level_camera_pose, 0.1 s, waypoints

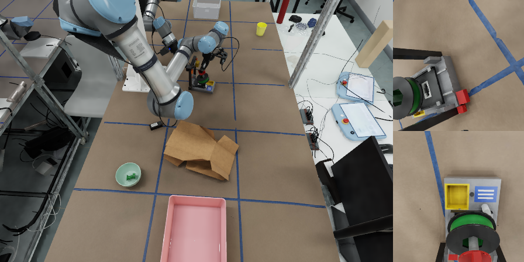R 29 871 1062, -32 95 8, -24 0 -97, 10. L -74 922 1174, 52 77 -38, -61 64 46, 0. Camera 1010, 0 82 57, 100 0 0
R507718516468595508476500403010 L482730544552577462439564546000

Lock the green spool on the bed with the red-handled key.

R507718516466594508476500403000 L482730544552577462438564545000
